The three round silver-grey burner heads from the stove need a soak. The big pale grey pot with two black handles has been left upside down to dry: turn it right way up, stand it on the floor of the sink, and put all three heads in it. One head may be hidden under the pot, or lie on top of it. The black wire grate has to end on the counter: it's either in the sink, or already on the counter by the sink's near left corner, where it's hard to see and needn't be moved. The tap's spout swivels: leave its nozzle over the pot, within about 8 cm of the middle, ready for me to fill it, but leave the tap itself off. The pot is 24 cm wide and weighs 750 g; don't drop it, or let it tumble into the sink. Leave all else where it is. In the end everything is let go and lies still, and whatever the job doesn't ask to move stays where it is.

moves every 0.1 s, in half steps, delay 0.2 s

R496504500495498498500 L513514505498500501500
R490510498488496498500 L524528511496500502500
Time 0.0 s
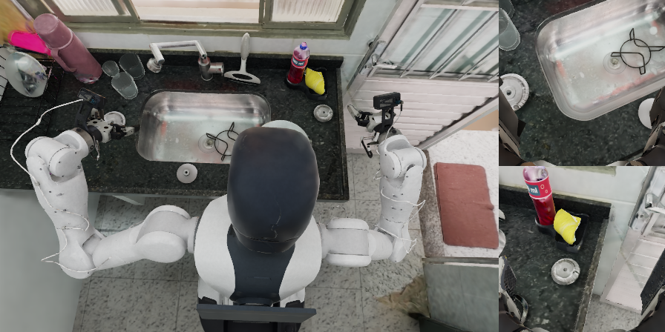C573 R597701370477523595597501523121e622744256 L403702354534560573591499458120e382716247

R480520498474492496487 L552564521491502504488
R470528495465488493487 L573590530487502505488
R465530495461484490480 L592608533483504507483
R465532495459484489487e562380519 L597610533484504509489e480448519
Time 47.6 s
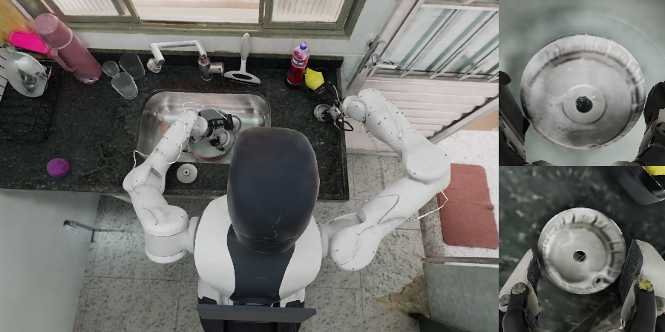C573 R580766391467588534574502567078e622676300 L472811380540591510520502402111e412735304

L497498503
L497498503
hold
hold
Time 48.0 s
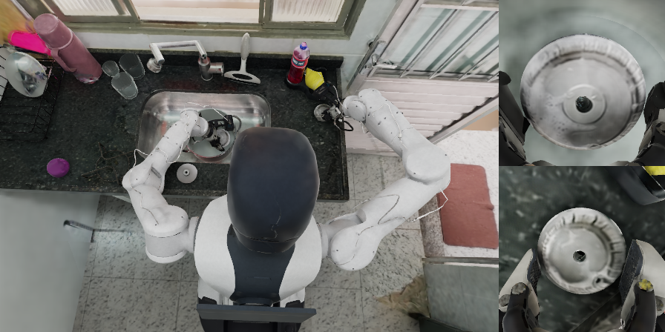C573 R580766391467588534574502567078e622676300 L472812379540591510520502402111e412734305

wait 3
R500482500 L500500500500500500514
R500464500 L500500500500500500511
R459454500500498500490 L497482499500500500509
R415452499502496499490 L497466499e476474506
R373464493502492499490 L494426502e464458507
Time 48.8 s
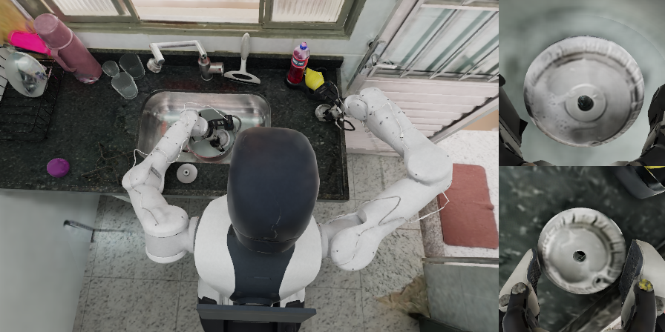C573 R580763390468589533575502566078e621675300 L472811379541591510520502402118e411733305

R358474489501492497490e467496534 L491396499
R350482485501490497490e459504541 L486378493
R346484485502490499490 L484376483500500500500
R348488484499492498490 L468390455499498503478
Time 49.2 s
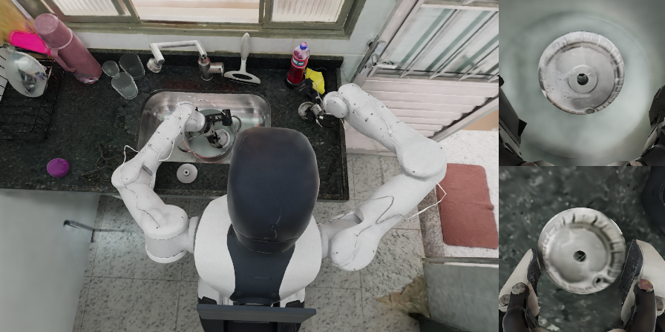C573 R558758389469589533573500568078e615672305 L471796378541591509521500402119e404726305

R350490485499492498490 L458402433497498503478
R353498486502490499490e428522550 L451414415494498507465
R356504488502492499490e427534548 L452414412494498507477
R352516485499492503490 L449420406494498507466
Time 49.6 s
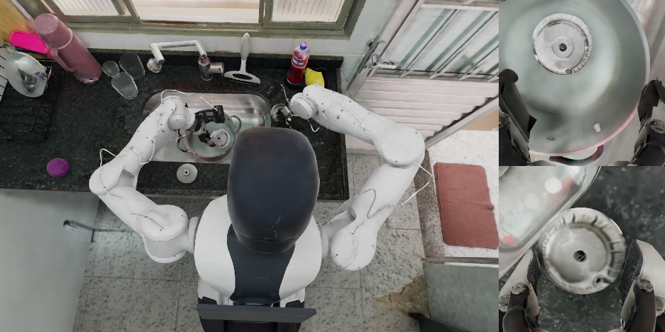C573 R530756386470590532570498571078e602671314 L464774368540592507523497403096e393715298

R352522485500492504490 L447426405497496508477
R358532484500492504490 L445438397499496513485
R361540485498492505490 L445446391503496516500
R361548485498494505490e403568522 L449458389503496518500
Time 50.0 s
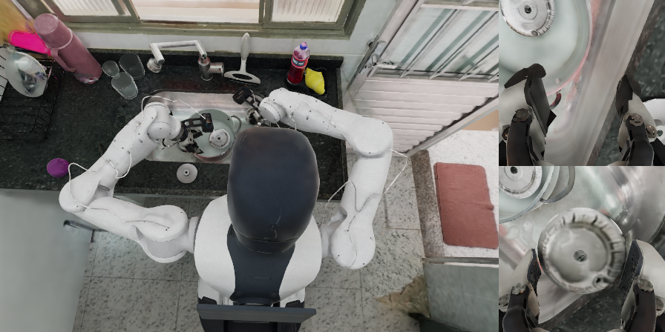C573 R502761383469590530567498574078e585678322 L454759349535594504526495404059e382701284

R364552486499494507490e400578514 L452468392504496520500
R366554481497494508490 L466480419503498516500
R371550483499494507490 L477486447502500510500
R404534489500496504490 L490494476
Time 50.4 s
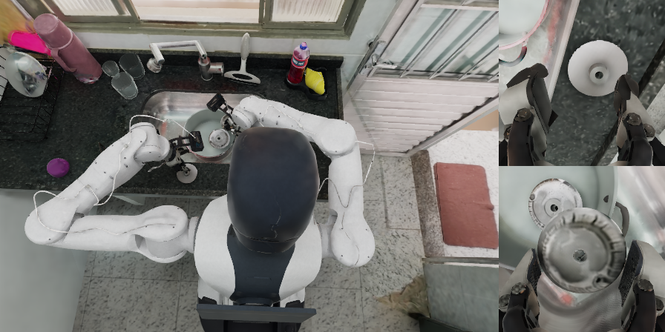C573 R477771381465589528564500577078e566689326 L444751328523597508530500405057e376685265

R437522490 L496498491
R471508499e478526494
R486500497e497516497
R492496497
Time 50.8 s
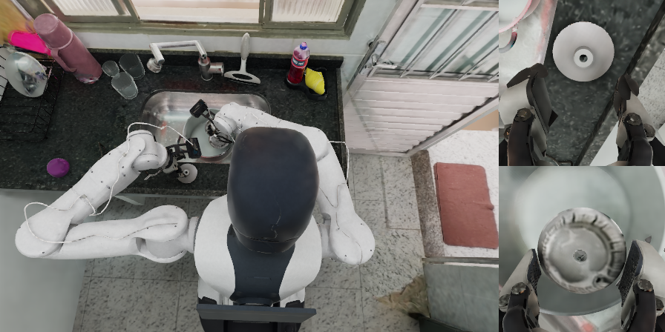C573 R461778379463589528562501579078e551697324 L442749324521597509530502405057e377680258

R496494502
R496494502
R496494502
R496496502
hold
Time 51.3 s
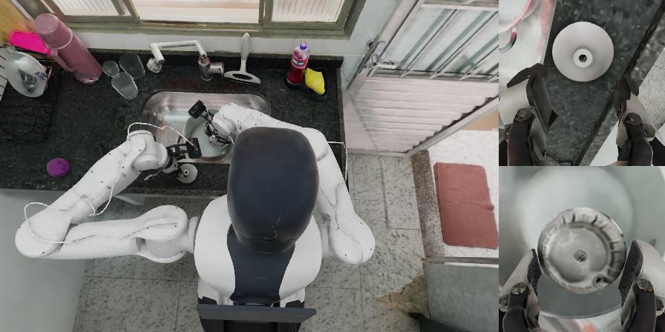C573 R460778378463589527562502579078e551699324 L442749324521597509530502405057e377680258

hold
hold
hold
hold
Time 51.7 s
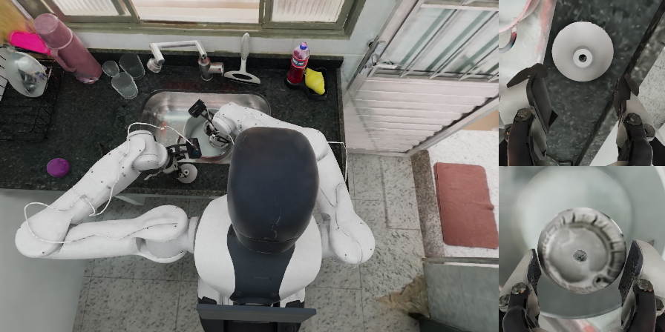C573 R460778379462589527562502579078e550700324 L442749324521597508530502405057e377680258

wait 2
R502512499 L503508501500500500507
R503522497 L504516500499502503507
R506550493497498499490 L510536502497502503527
R510570493 L514550503498504505523
R514586492498500496490 L518558501498504505535
R511592489498500496490e489564485 L517560499496504506523
